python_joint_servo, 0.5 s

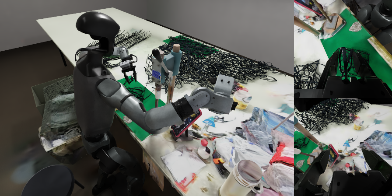R joints -38 -82 -18 25 23 49 83, 307 -341 256, 67 42 -61, 48 -87 -7, 82. L joints -45 80 -32 -17 -27 -4 -75, 211 104 134, -12 -65 -75, -84 47 -27, 33. Camera -157 -570 665, 43 62 -65, 82 -57 0
right.servo_j([-0.662, -1.426, -0.319, 0.431, 0.410, 0.861, 1.451])
right.gripper.move(0.082)
left.servo_j([-0.793, 1.402, -0.566, -0.303, -0.480, -0.077, -1.306])
left.gripper.move(0.033)

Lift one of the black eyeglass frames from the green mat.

left.servo_j([-0.799, 1.400, -0.564, -0.300, -0.480, -0.082, -1.301])
left.gripper.move(0.000)
